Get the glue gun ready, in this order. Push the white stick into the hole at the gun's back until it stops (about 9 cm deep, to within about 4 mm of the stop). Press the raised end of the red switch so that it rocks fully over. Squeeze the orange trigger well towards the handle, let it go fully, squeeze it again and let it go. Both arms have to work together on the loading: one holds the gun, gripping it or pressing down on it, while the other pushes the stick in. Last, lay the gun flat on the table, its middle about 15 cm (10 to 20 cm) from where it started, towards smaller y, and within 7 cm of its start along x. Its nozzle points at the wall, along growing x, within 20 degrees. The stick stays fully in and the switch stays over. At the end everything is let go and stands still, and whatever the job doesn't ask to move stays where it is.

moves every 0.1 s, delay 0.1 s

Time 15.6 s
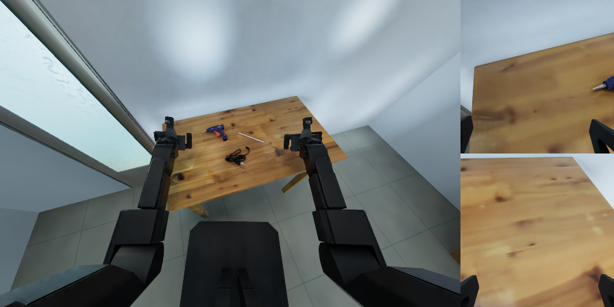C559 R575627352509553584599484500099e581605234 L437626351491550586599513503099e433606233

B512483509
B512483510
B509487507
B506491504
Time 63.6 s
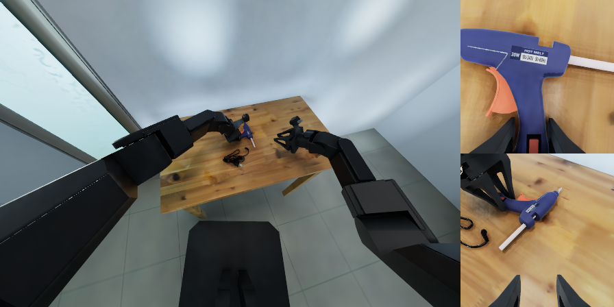C559 R549625347431552551560501580029e603591250 L509644359547586520540499408028e440569298

hold
hold
L500500500500500500528
L500500500500500500528
L500500500500500500525
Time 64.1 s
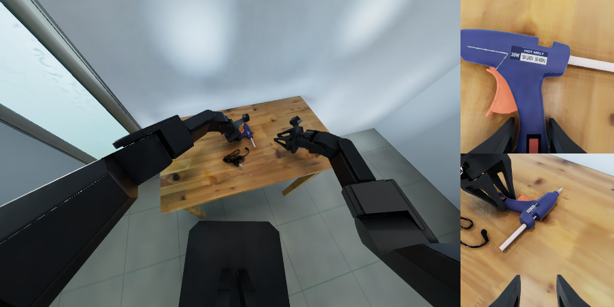C559 R549625347431552551560501580029e603591250 L509643359547586520540499408048e440568298

L500500500500500500506
hold
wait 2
L500482498499500502500
L499463496498499504500
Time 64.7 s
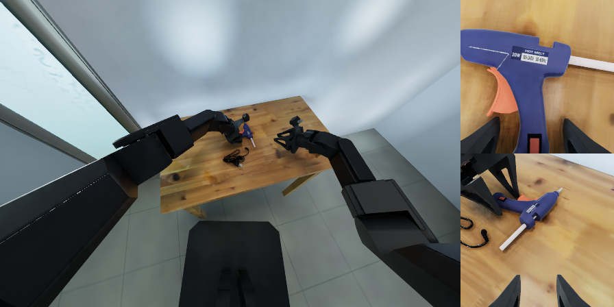C559 R549625347431552551560501580029e603591250 L508643358543589517540499408053e439568298

L507451493499499505500
L503455490498498509500
L508472492499501504500
L508486498501502498500
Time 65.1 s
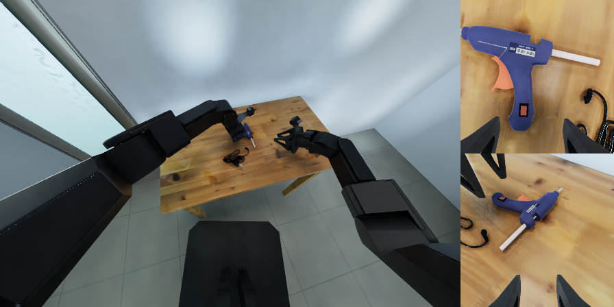C559 R549625347431552551560501580029e603591250 L510628354533593515541500409053e436567298

L500497501
hold
hold
hold
L498501501
